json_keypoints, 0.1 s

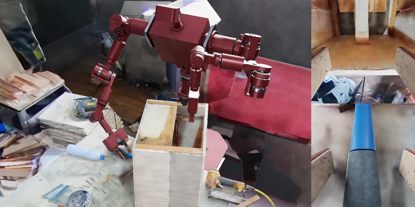R 384 -158 17, 11 70 -70, 99 -16 0, 63. L 428 261 475, 1 -1 -100, -94 -33 -1, 65. Camera 1680 739 1450, -73 -39 -56, -47 88 0
{"right": {"points": [370.5, -242.3, 101.1, 343.3, -151.4, 16.8, 424.8, -164.2, 17.1]}, "left": {"points": [426.8, 262.3, 594.6, 387.9, 247.2, 474.4, 467.8, 275.2, 474.8]}}

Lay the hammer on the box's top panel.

{"right": {"points": [370.7, -242.6, 102.4, 346.4, -152.7, 17.7, 421.8, -164.5, 17.8]}, "left": {"points": [426.6, 262.7, 592.7, 388.3, 248.0, 472.5, 466.6, 275.5, 472.8]}}
